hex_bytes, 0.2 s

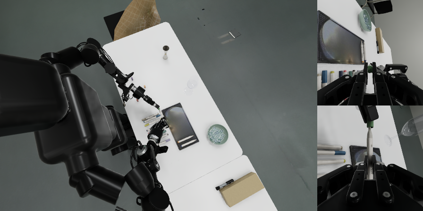R 27 889 159, 34 57 75, 76 -64 14, 11. L -10 863 236, 80 27 -54, 7 -93 -37, 11. Camera 1012, 0 96 27, 100 0 0

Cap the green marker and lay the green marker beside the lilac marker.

800800800800800800F177F57F081A800800800FFF
